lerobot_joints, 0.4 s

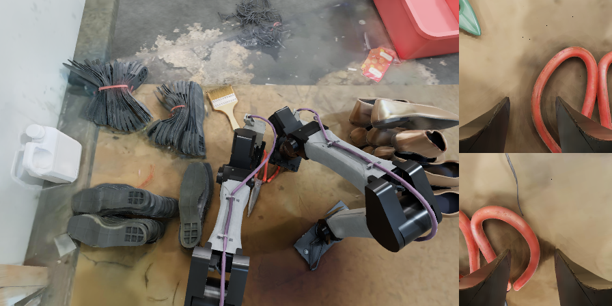R joints -10 87 47 -41 5 50, 242 -261 18, 13 -11 -99, -87 -50 -6, 39. L joints -51 127 91 -13 7 4, 330 -203 19, 31 -58 -75, -85 -53 5, 40. Camera 167 13 821, 25 -21 -95, -64 -77 0
{"right_j1.pos": -10.4, "right_j2.pos": 86.7, "right_j3.pos": 46.6, "right_j4.pos": -41.4, "right_j5.pos": 4.7, "right_j6.pos": 49.5, "right_grip.pos": 44, "left_j1.pos": -50.6, "left_j2.pos": 127.1, "left_j3.pos": 90.6, "left_j4.pos": -12.8, "left_j5.pos": 7.4, "left_j6.pos": 3.6, "left_grip.pos": 46}

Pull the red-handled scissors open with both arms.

{"right_j1.pos": -10.4, "right_j2.pos": 86.7, "right_j3.pos": 46.3, "right_j4.pos": -41.4, "right_j5.pos": 4.7, "right_j6.pos": 49.5, "right_grip.pos": 0, "left_j1.pos": -50.6, "left_j2.pos": 127.1, "left_j3.pos": 90.3, "left_j4.pos": -13.4, "left_j5.pos": 7.7, "left_j6.pos": 3.7, "left_grip.pos": 0}
